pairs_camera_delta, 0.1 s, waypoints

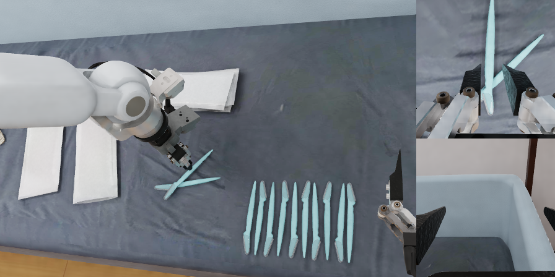R 254 13 476, 13 -91 39, 95 0 -31, 97. L -46 54 957, 31 44 84, 66 54 -53, 22. Camera 858, -30 -44 -84

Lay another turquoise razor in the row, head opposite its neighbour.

L: position x=+1 y=+12 z=+17 rotation rx=+0.4 ry=-0.4 rz=+0.9 grip=+1
